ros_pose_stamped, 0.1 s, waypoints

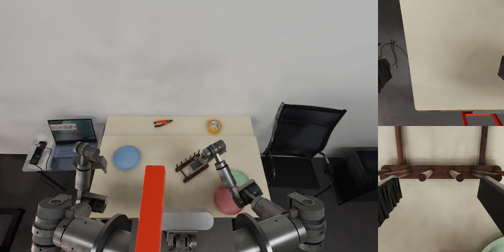R 446 -101 122, 14 10 -98, 57 -82 0, 67. L 407 529 159, -4 -1 -100, 0 -100 1, 96. Camera -131 -3 1478, 56 -3 -83, -1 -100 2
right_pose: {position: {x: 0.4462, y: -0.1009, z: 0.1221}, orientation: {x: -0.950, y: -0.300, z: -0.084, w: 0.026}}
right_gripper: {position: 0.0672}
left_pose: {position: {x: 0.4066, y: 0.5290, z: 0.1595}, orientation: {x: 1.000, y: 0.002, z: -0.018, w: 0.005}}
left_gripper: {position: 0.0960}

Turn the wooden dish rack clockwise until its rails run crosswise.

right_pose: {position: {x: 0.4502, y: -0.0989, z: 0.1121}, orientation: {x: -0.950, y: -0.301, z: -0.083, w: 0.028}}
right_gripper: {position: 0.0670}
